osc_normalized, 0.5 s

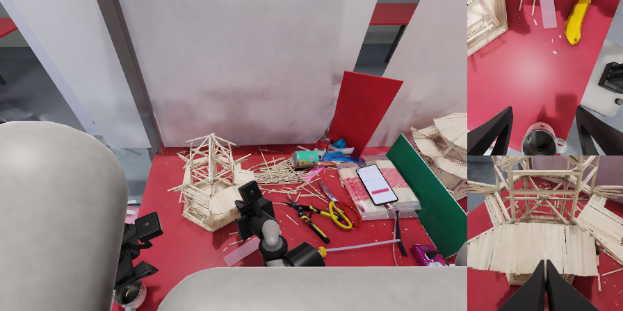R 407 48 172, 77 50 -39, 56 -83 2, 2. L 253 245 200, 22 -45 -86, -91 -42 -1, 57. Base. Camera 63 62 720, 70 0 -72, 0 -100 0

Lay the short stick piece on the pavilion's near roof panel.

[0.092, 0.081, -0.007, 0.006, -0.016, 0.011, 1.00, 0.000, 0.000, 0.000, 0.000, 0.000, 0.000, -0.28, 0.000, 0.000, 0.000]
